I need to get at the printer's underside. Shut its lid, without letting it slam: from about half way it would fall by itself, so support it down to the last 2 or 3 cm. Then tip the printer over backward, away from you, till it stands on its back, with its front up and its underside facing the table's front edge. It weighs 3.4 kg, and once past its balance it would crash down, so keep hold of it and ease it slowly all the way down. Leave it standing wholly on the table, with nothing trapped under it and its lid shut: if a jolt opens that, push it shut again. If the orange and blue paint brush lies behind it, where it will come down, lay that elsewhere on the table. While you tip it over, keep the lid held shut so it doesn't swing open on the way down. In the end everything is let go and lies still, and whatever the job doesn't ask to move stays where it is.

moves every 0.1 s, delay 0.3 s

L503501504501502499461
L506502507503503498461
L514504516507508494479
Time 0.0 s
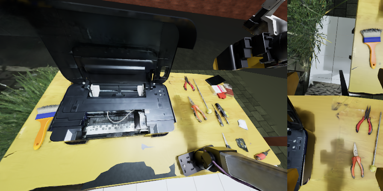C559 R568536301490589545598501519094 L352533249488590542596501527094

L523506524510513491500
L530505531514516488500
L533502535517519487500
L535500537519520487500
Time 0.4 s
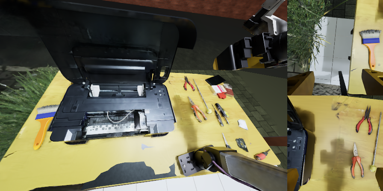C559 R568536301490589545598501519094 L353535251491590543597498524056

L536497538520521487500
L537496539521521487500
L536495539521521486500
L536496538521521486500
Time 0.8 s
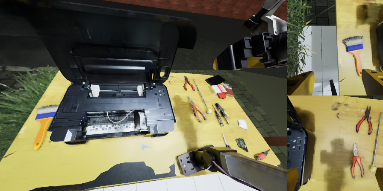C559 R568536301490589545598501519094 L361540261511583554598483507056

L535497539520521486500
L536497538520521486500
L536496538520521486500
L535496537520521486500
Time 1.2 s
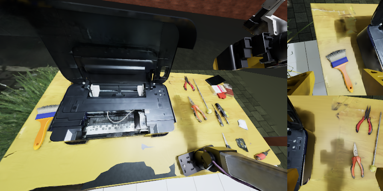C559 R568536301490589545598501519094 L369542269528573562595472489056

L535495536520521485500
L535494535520521485500
L535494533520521485500
L535493532521521485500
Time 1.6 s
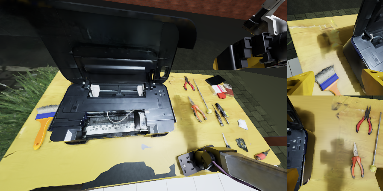C559 R568536301490589545598501519094 L377545280548559565588464468056

L535493531521521485500
L534493530520521485500
L534492529520521485500
L534491528520521485500
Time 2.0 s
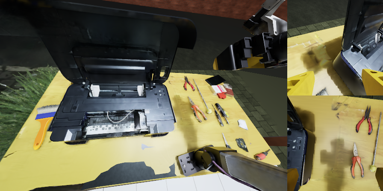C559 R568536301490589545598501519094 L386548291565542563576460448056

L534492527521522485500
L525489516517517489500
L522486514515514492500
L520480512515511494500
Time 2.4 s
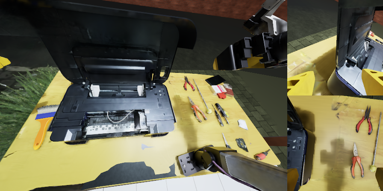C559 R568536301490589545598501519094 L396553303582520554557459429056

L520482513513510496500
L519490512509508497500
L516494510505506498500
L513494509504504499500
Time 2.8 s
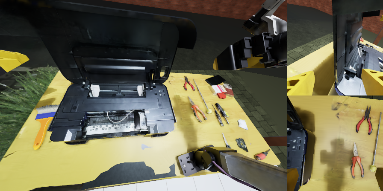C559 R568536301490589545598501519094 L401553308587509548548462421056

L511495507503503500500
L510498507503502500500
L508499507
L508501508
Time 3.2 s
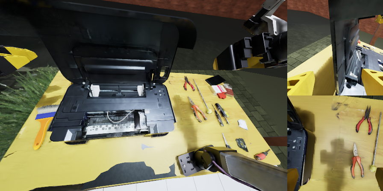C559 R568536301490589545598501519094 L406552311589505544543465417056

L508501508
L507500509
L506499507
L504498506
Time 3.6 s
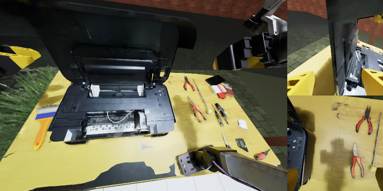C559 R568536301490589545598501519094 L407552312590505543542465416056

L502498504
L502498504
L502498504
L502498504
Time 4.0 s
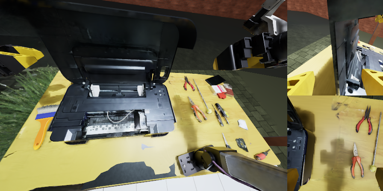C559 R568536301490589545598501519094 L408553313590505543542465416056

L502499503
L502500501
hold
hold
hold
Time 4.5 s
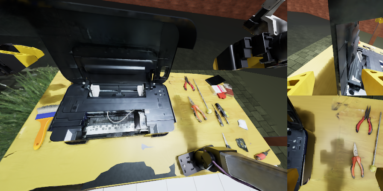C559 R568536301490589545598501519094 L409552314590504543542466416056

hold
L504499502
L509499504
L517499508500500500490
L524500511499500500490
L524501511499500500495
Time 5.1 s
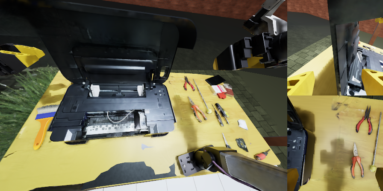C559 R568536301490589545598501519094 L410552315590504543542467415056

L520502509
R499502501500499501460 L513502503500499501489
R498503502501497501460 L509501499503499503489
R496508506502493503460 L507498489509501506493
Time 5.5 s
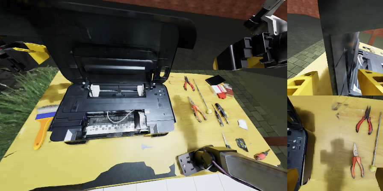C559 R568536301490589545598501519094 L417551317591503542541469414046

R493512509503489505460 L508496479515503508500
R489515513506483507460 L508494470520504510500
R485515516508479508474 L509490463523506511500
R483514518510477509491 L511485459526509511500
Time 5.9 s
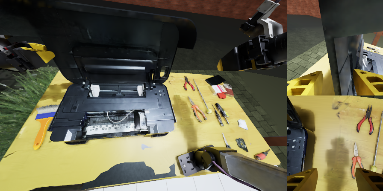C559 R569538302489589544598502520036 L419552319589504545545472415035

R482512520512475510500 L513484455527511511500
R481513521512474511500 L514486453527512511500
R481515521511474511500 L515488452527513512500
R480517522511473511500 L516492452528514512500
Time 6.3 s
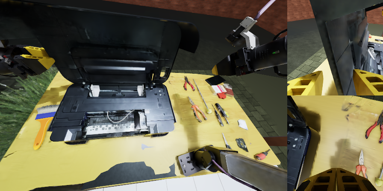C559 R566546306474586544592509537000 L418553313587505549550494413035

R480519521510473512500 L516495452528514512500
R480518520511473512500 L517498451528515512500
R480517519511473512500 L517501451527515512500
R480516517511474512500 L517505451526515512500
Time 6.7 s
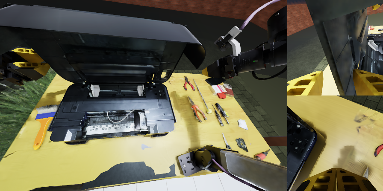C559 R563552311459581542583513555000 L418553307587504550548517414035

R481516516511474512500 L518508451526515511500
R481517515510474513500 L518511453525515511500
R481518515510474513500 L518513454525515511500
R482516515510474513500 L517515457524514511500
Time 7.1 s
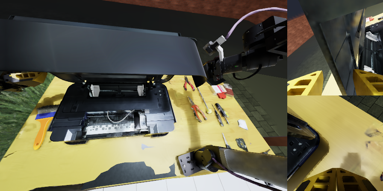C559 R560560317443574536567516573000 L419553299587502548543543421035

R482511516511475513500 L514514460525513511500
R483508515511475514500 L509511467527510510500
R482510511510476514500 L504508473528507509500
R482512509508476515500 L502509476529505509500
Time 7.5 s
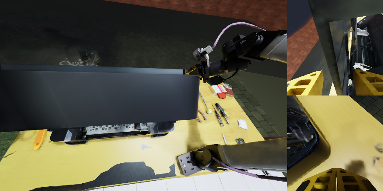C559 R556569322430567525547517587000 L422559290591502541530564429035

R482513507507476515500 L502506480530505508500
R481512507507475515500 L502505482529505508500
R479512504506475515500 L501506483527505507500
R477511500504477514500 L501506484525505506500
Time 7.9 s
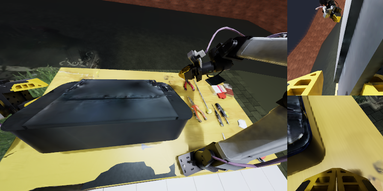C559 R554576329420559514525511596000 L424565284593503536520580443035

R475509497502480514500 L501506485523504506500
R473507492500485512500 L501505487520504505500
R471506490498488511500 L500504488518504504500
R468505487497493509500 L500503489517504504500
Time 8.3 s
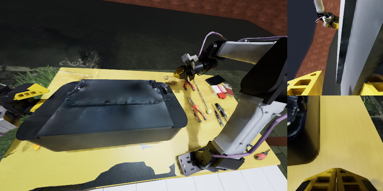C559 R550584335414551497498503600000 L424569281594501534512593464035

R467505488496496507500 L500503489515503503500
R467507488495499506500 L499502489513503503500
R468505490496501505500 L498501490511503502500
R469501493497502505500 L493499489509502502500
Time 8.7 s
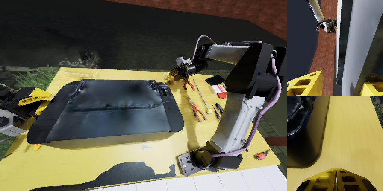C559 R544588334412547489488500599000 L425571280595501532508597476035

R470495496499502505500 L489498489507502501500
R477490498500502505500 L490497488505503501500
R481489498499502505500 L486495488504503500500
R485489498498503505500 L483495488503502500500
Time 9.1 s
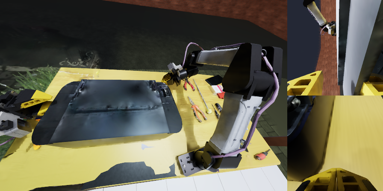C559 R535595330412546486486503599000 L424572279595500532505598483035

R486489496498502505500 L481495489502502500500
R486489495497501505500 L482494490
R486487495497501505500 L485492490503502500500
R487487495497501505500 L485492490503501500500
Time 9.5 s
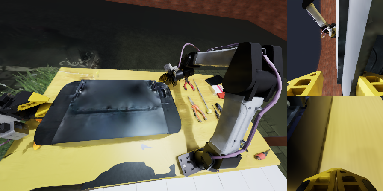C559 R531596330412546488487502599000 L422573277595500531505599485035

R488487494497501504500 L485491490504501500500
R489487494497501504500 L486491490503501500500
R490486494497500505500 L491492490
R492486494497500505500 L495494489
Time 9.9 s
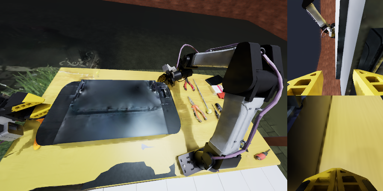C559 R529597330412546488488501599000 L418573277595500531505599486035

R493486494497500505500 L497496489
R493486494497500505500 L497496490
R493486494497500505500 L497496490
R493486494497500505500 L497496491
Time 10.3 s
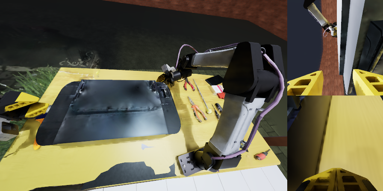C559 R529597330412546489488501599000 L416572277595499531505599488035

R493487494497500504500 L497497493
R495490495497500502500 L498500496
R498495496497500501500 L499503498
R500499497 L500503499
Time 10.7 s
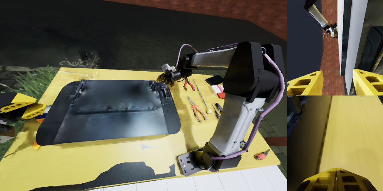C559 R528596330411544489488501599000 L416571275595499530505599489035

R501501499
R501502500
R501502500
R501502501
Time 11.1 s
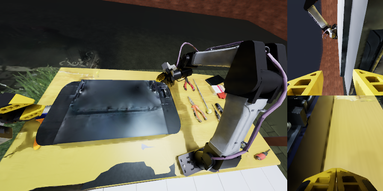C559 R526593329410542488488503599000 L415571274596499529505599487035

R501502501
R501502501
R501502501
R501502501
R501502501
R501502497 L499500499500500500465
R502502493 L497501498500500500465
R502502489 L494501496500500500486
R502499490 L491502494
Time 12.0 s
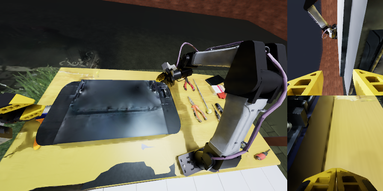C559 R526593329410542487488503599000 L415571274596499529505599487025

R501495493504500500500 L488502490
R502495492 L486502487
R501496489499500499500 L485501485501501500500
R501497486495500499500 L485500485500501500500
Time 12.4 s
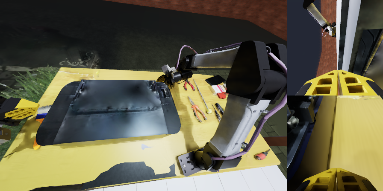C559 R527595326410542487488503599000 L413573273595500531505599485000

R501498482491499498500 L488499486497501499500
R501499478489499498500 L491500488494501499500
R500500474487498497500 L495502491489500499500
R500501470484498497500 L497503492485499498500
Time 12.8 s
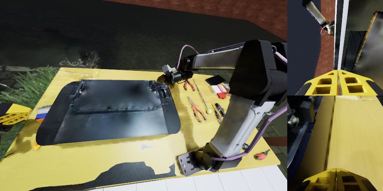C559 R527595327410542489488500599000 L407574269595500532506598483000

R500501467482498496500 L499505494482498498500
R500502463480497496500 L499508495479498497500
R500502459478497495500 L499510496478497498500
R500502455476496495500 L498508497478496498500
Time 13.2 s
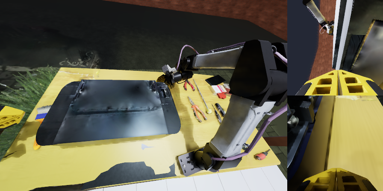C559 R527595326410542489489501599000 L406573267594502533506597476000

R501502451476496495500 L498506499479496498500
R502502449477496495500 L497505501479495498500
R503501447478495496500 L497504501479495498500
R503501447477495496500 L497503501479495498500
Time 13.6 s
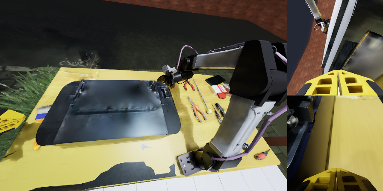C559 R527595326410542489489503599000 L406575264594506534509590457000

R503501446477495496500 L497502501479496498500
R504501444477495496500 L497502502479496498500
R504501443477495495500 L497502501479496498500
R503501444477494495500 L498502500478496498500
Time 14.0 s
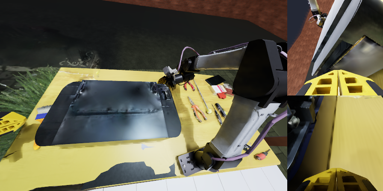C559 R528595323410542488489505599000 L406577263593512536513580441000

R503501444478494495500 L498501499478495498500
R503500444478494495500 L498501499479495498500
R503500442478494495500 L498501499479495498500
R503499443478494496500 L498501500479496498500
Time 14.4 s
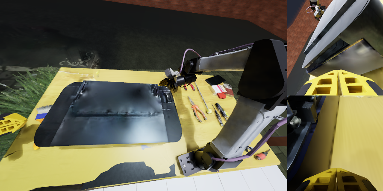C559 R530595319410542488490506599000 L405578263592518536517565425000

R502500443477494496500 L497500501479496498500
R502499444477493496500 L497500500479496498500
R502499443477493495500 L498501499479496498500
R502498442477493495500 L498501498480496498500
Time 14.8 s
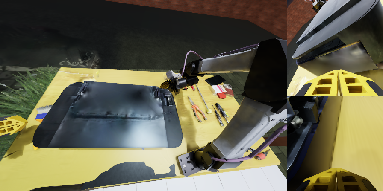C559 R531595315410542488490507599000 L405579262591523536520551416000

R503498441477493495500 L499499499484497498500
R503497440477493496500 L499498500486497498500
R502497441477493496500 L499497501490498499500
R502497441477493496500 L499496502493498499500
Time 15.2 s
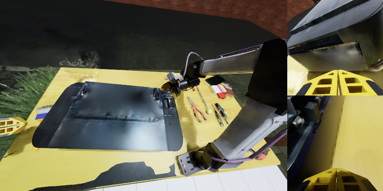C559 R532595312410542487489508599000 L404580261590528534524534409000

R502496442477493496500 L499495503496499499500
R502496441477493496500 L499495504
R501496444477493496500 L499495504
R500496446477493496500 L499494505
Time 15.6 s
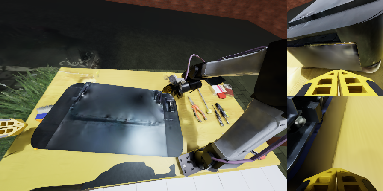C559 R534595308410542486489508599000 L404581260589531533526525407000

R499496450478493496500 L499496504
R498496452478493496500 L499498502
R499496466485495497500
R499496480492496498500
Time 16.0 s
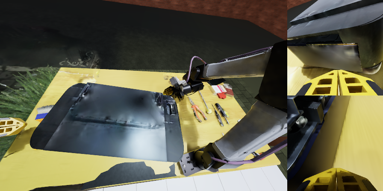C559 R535595305410542486489509599000 L404580261589531533526523406000

R499497479491496498500
R499496487495497499500
R499496496499498500500
R499495502502499501500
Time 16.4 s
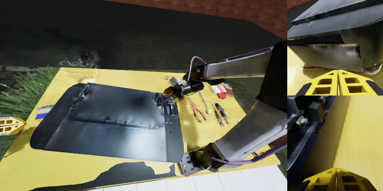C559 R535595305411542486489509599000 L404580261589531533526523406000

R499495507504499501500
R499495510506500501500
R498496512506500501500
R497497512505500501500
R497497514504499501500
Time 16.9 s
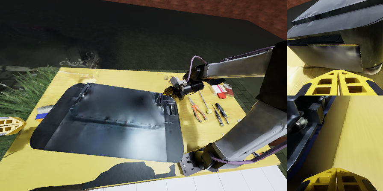C559 R535594305411543486488508599000 L404580261589531533526523406000

R496498514503499501500
R495500512
R495504508
R495505505497500501500
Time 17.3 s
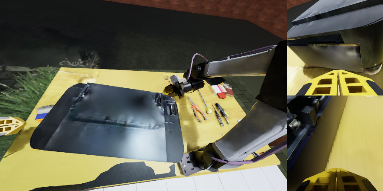C559 R535593309411543488488503599000 L404580261589531533526523406000

R496505502497500501500
R497504501497500501500
R497504501
R497504501
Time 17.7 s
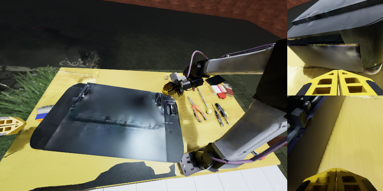C559 R534592311411544489488501599000 L404580261589531533526523406000

R497504501
R497503501
R498501500
hold
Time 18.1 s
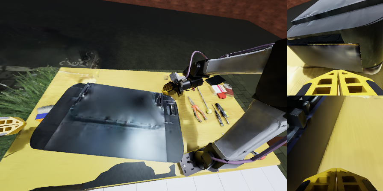C559 R534593311411543488488502599000 L404580261589531533526523406000

hold
hold
R505498500499501500500 L501500499
R511496500498502500500 L501502499499500500500
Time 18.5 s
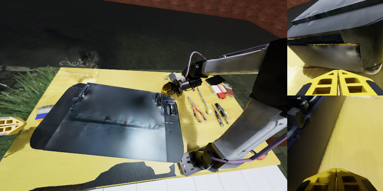C559 R533593311410542488488503599000 L404580261589531533526523406000

R523492501496505499500 L503505497498499500500
R534488500494507499500 L504509495497499500500
R543486500492509498540 L506514492495498499500
R545484497491508498540 L506518490493498499500
R538485490489508497540 L507519490492498500500
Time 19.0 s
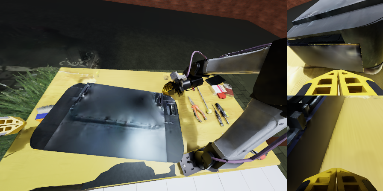C559 R536592312410542489491506599000 L404580261589531533527523406000

R532486483487508496540 L508519491492498500500
R521488475484510495540 L509520491492498500500
R514484470483512494522 L509522490492498501500
R509481467482514494506 L508522492492498501500
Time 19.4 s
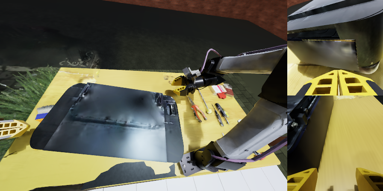C559 R549586314409540498504514599056 L405584259589530533529519406000

R508481469482516493500 L507522492492497502500
R509485471481518493500 L507523492492497502500
R510488473480519493500 L507523491492497502500
R510489474480519493500 L507522492493497502500
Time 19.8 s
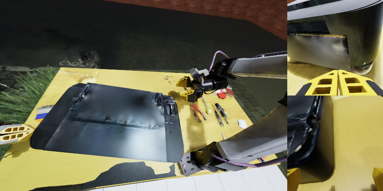C559 R552580305409542503518532593087 L407589256590531532530511405000

R510490474480519493500 L507521492493497502500
R508492473480519492500 L507521493493496502500
R506494471480519492500 L507521493493496502500
R502498469479520492500 L506520494494496502500
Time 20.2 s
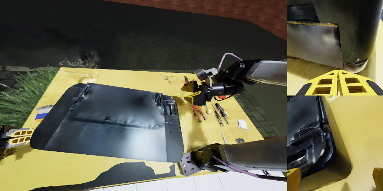C559 R553575298412546510533547582087 L409593254590532531531505405000

R498502468479520493500 L505517495495497503500
R496506467479521493500 L504513497497497503500
R494507468480521493500 L503511497497497503500
R493508469480521492500 L502509497498498503500
